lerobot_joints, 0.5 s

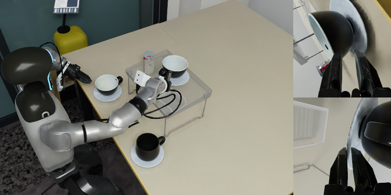R joints -81 -24 47 57 -23 -13 43, 483 -32 166, 67 44 -60, 51 31 80, 7. L joints -1 63 20 23 65 -81 -1, 249 251 60, 59 -62 -52, -23 50 -84, 16. Camera -50 -730 1020, 36 58 -73, 85 -52 1
{"right_j1.pos": -81.3, "right_j2.pos": -24.2, "right_j3.pos": 47.4, "right_j4.pos": 57.1, "right_j5.pos": -22.7, "right_j6.pos": -13.4, "right_j7.pos": 42.6, "right_grip.pos": 8, "left_j1.pos": -1.2, "left_j2.pos": 62.8, "left_j3.pos": 19.6, "left_j4.pos": 23.2, "left_j5.pos": 65.0, "left_j6.pos": -80.6, "left_j7.pos": -1.2, "left_grip.pos": 20}

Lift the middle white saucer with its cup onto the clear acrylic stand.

{"right_j1.pos": -81.0, "right_j2.pos": -24.7, "right_j3.pos": 48.0, "right_j4.pos": 57.7, "right_j5.pos": -23.3, "right_j6.pos": -12.5, "right_j7.pos": 43.3, "right_grip.pos": 22, "left_j1.pos": -0.1, "left_j2.pos": 64.6, "left_j3.pos": 15.8, "left_j4.pos": 24.9, "left_j5.pos": 71.2, "left_j6.pos": -78.4, "left_j7.pos": 5.3, "left_grip.pos": 19}
